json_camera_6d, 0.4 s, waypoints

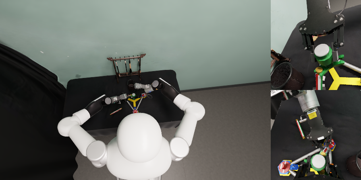R -12 48 1198, -78 34 53, -10 -90 43, 34. L -73 61 1273, 71 -15 69, 28 96 -7, 14. Camera 1267, -2 -44 -90
{"right": {"position": [-0.012, 0.048, 1.198], "rotation": [-0.620, -0.284, -0.731, -0.100, -0.896, 0.433], "gripper": 0.034}, "left": {"position": [-0.073, 0.061, 1.273], "rotation": [0.647, -0.244, -0.723, 0.278, 0.958, -0.074], "gripper": 0.014}}

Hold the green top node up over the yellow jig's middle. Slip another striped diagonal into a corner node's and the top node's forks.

{"right": {"position": [-0.013, 0.049, 1.198], "rotation": [-0.620, -0.284, -0.732, -0.101, -0.896, 0.433], "gripper": 0.000}, "left": {"position": [-0.067, 0.065, 1.274], "rotation": [0.640, -0.242, -0.730, 0.275, 0.958, -0.077], "gripper": 0.000}}
